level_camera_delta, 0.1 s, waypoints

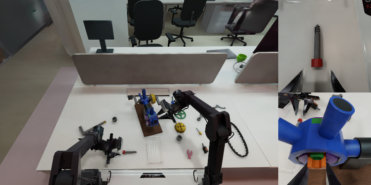R 126 741 465, -83 51 -22, -26 -1 97, 25. L -116 859 287, 66 75 1, 1 0 -100, 37. Camera 890, 0 74 67, 100 0 0

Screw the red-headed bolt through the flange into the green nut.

R500500500500500500475 L513516502500498500501
